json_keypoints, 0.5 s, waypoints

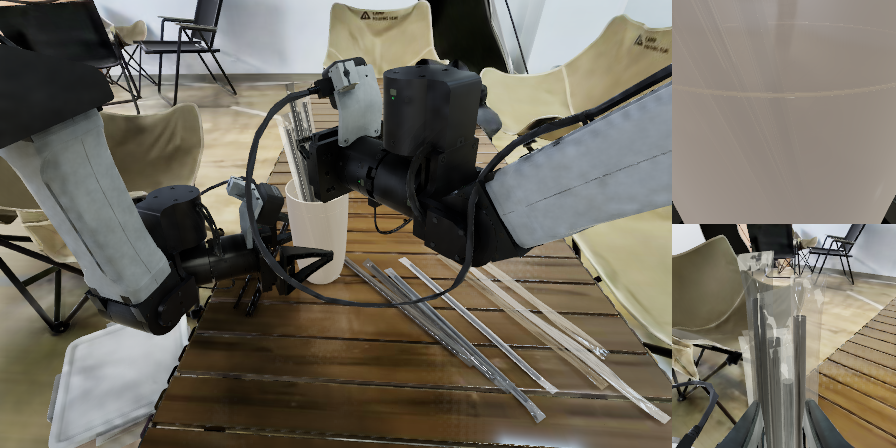R 418 100 209, 71 70 -8, 70 -71 0, 21. L 398 104 68, 50 -86 -10, -86 -50 3, 77. Camera 10 16 387, 80 11 -59, 12 -99 -2
{"right": {"points": [332.7, 16.2, 218.1, 403.0, 115.2, 209.0, 432.3, 85.7, 209.0]}, "left": {"points": [338.3, 207.0, 80.2, 356.6, 79.3, 69.6, 440.2, 128.3, 67.1]}}

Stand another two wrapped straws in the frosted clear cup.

{"right": {"points": [329.3, 18.2, 199.8, 394.0, 122.8, 193.8, 433.3, 84.0, 194.1]}, "left": {"points": [338.1, 207.0, 80.9, 358.7, 80.6, 70.9, 437.9, 126.9, 69.4]}}
